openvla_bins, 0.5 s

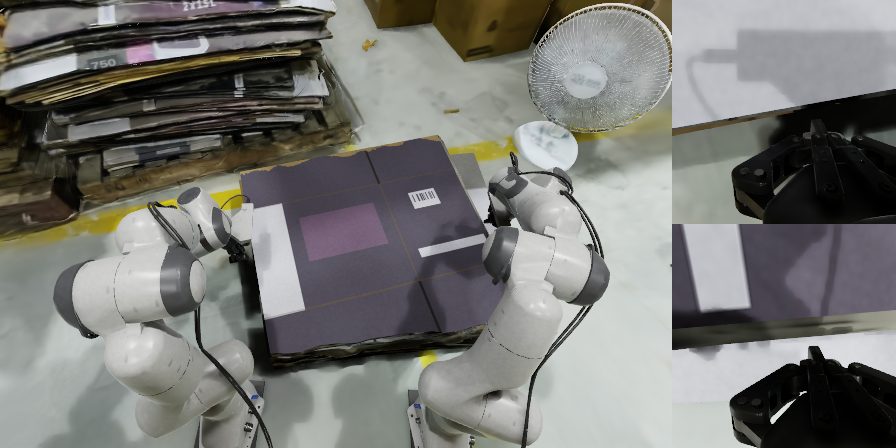R 558 -11 1309, -23 35 91, -13 -93 33, 1. L -311 112 1221, 24 55 80, 9 81 -58, 0. Camera 1191, 1 -53 -85

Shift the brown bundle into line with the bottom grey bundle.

128 127 129 129 128 128 1 128 141 150 136 168 91 0
